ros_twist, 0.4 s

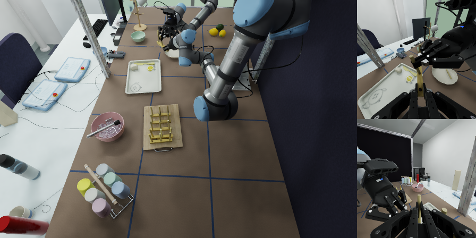R 530 -53 303, 42 87 -25, 90 -43 0, 9. L 493 -23 248, 49 -59 -64, -77 -63 0, 18. Camera 357 1109 1015, 3 -57 -82, -100 -4 -1

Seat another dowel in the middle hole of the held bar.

right_twist: {linear: {x: -0.008, y: -0.017, z: -0.002}, angular: {x: 0.28, y: -0.14, z: 0.00}}
right_gripper: {position: 0.000}
left_twist: {linear: {x: 0.000, y: 0.000, z: 0.000}, angular: {x: 0.00, y: 0.00, z: 0.00}}
left_gripper: {position: 0.000}
